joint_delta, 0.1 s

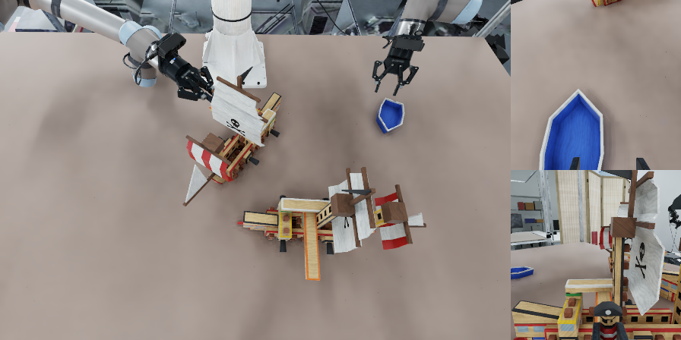R joints 2 -73 87 13 56 10, 300 -66 149, 58 78 -24, 80 -60 0, 19. L joints 24 -47 -112 -149 -33 -83, 214 550 73, 61 -15 -78, -42 -89 -16, 59. Camera 803 7 704, -42 7 -91, 6 100 5

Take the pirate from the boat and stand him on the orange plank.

R500504489507500501481 L500500500500500500499
